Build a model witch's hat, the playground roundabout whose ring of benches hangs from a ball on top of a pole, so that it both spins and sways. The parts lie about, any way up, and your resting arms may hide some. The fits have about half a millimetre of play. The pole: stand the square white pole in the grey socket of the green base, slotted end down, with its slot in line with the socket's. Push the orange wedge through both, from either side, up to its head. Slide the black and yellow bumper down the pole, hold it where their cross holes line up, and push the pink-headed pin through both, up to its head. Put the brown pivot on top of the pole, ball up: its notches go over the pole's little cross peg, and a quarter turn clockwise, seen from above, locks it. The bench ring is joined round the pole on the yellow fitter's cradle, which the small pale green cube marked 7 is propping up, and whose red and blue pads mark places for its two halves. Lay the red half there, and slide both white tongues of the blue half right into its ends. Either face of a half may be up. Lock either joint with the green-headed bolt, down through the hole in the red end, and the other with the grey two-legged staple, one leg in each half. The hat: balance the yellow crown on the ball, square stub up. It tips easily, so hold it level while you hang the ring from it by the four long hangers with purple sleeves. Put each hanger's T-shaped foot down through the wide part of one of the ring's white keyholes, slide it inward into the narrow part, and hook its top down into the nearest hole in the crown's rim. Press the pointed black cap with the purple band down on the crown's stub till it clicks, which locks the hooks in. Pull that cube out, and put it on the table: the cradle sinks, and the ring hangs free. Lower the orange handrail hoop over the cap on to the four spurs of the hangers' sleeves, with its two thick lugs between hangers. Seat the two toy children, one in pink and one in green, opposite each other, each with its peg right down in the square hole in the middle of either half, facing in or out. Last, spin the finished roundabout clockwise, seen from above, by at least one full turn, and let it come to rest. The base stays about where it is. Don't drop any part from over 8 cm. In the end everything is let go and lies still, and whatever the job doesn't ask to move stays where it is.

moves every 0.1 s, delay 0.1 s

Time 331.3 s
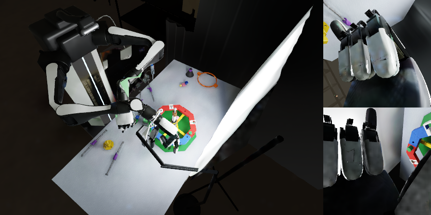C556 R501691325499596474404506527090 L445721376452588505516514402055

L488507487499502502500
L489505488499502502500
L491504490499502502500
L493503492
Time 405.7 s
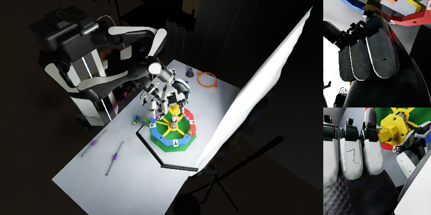C556 R515671365471577443422447468091 L493705375498510401593537502013

R502494500497499500500
R504488501494498499500
R505483505492496499500
R505481509491495500500
R504483516489493501500
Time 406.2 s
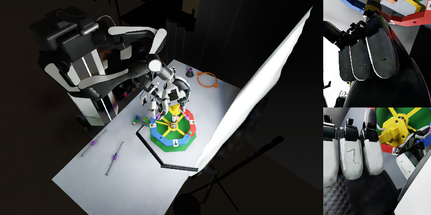C556 R516667365473572437423445469091 L493705375498510401593537502013

R504484523486491502500
R503489522485490503500
R503494520484490504500
R502495517484490505500
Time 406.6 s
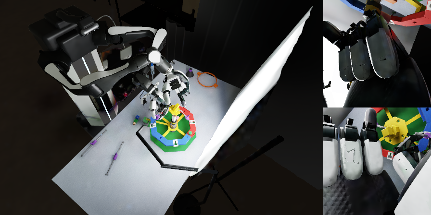C556 R518660370479558422427437473091 L493705375498510401593537502013

R500497517484491506500
R501501514488494504500
R504504512492495502500
R505506509494496501500
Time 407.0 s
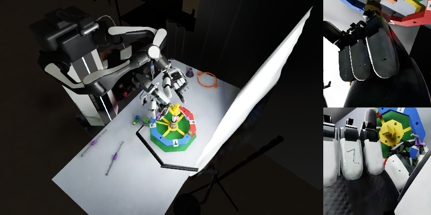C556 R519659375485541410433429478091 L493705375498510401593537502013

R504506507494496500500
R504506507494496500500
R504506507495497501500
R503505504497498501500
